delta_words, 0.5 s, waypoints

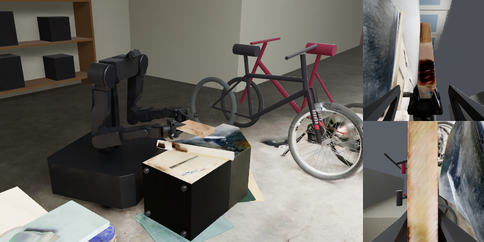R 13 673 1741, 92 1 40, -1 100 -1, 31. L 35 676 1842, 35 1 -94, 0 -100 -1, 69. Camera 802, 0 34 94, 100 0 0

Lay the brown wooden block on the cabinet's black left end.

R right 0 tipaway 0 close 31 L right 11 up 3 near 36 tipright 1 open 1
